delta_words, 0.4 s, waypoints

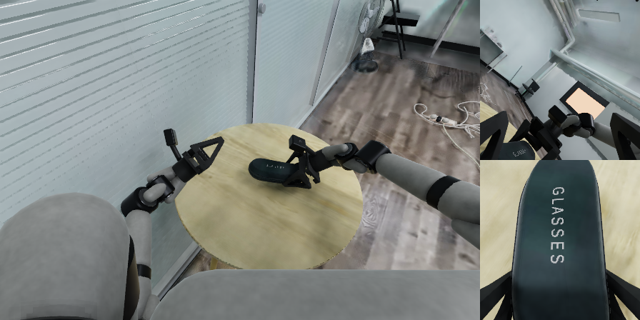R 144 558 475, -75 65 7, 14 5 99, 71. L -55 416 467, 78 -41 48, 8 -70 -71, 89. Base. Camera 610, 0 72 70, 100 0 0

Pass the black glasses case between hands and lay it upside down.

R left 21 up 51 away 2 tipnear 10 cw 7 tipleft 22 close 7 L right 0 tipaway 0
